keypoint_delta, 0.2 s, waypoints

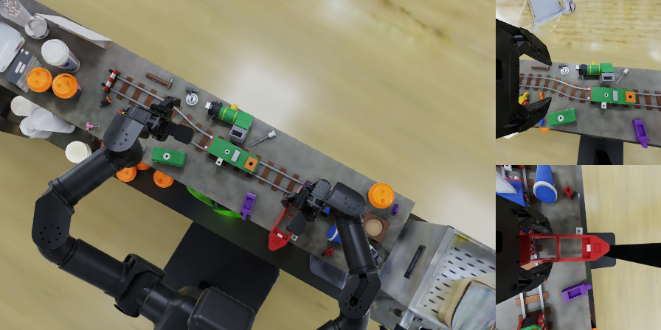R 167 1389 -63, -17 95 -25, -83 0 56, 68. L -244 1250 248, 14 97 21, -38 25 -89, 82. Camera 1438, 0 100 8, 100 0 0

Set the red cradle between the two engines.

R499500508446495515523495481 L500500500502498504498501496
